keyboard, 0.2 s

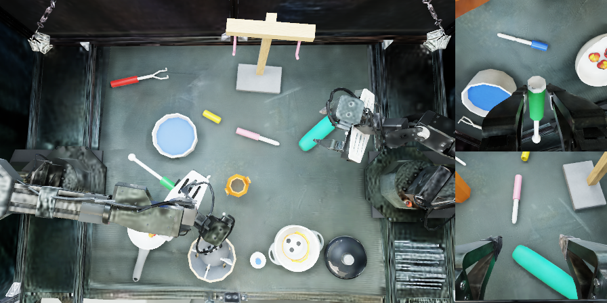R 203 679 137, -62 76 17, 26 0 97, 64. L -129 700 -23, -10 99 13, -55 5 -83, 20. Camera 843, -3 99 11, 100 3 0

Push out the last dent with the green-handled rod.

L> a14 f9 w6 i1 e2 j1 x20
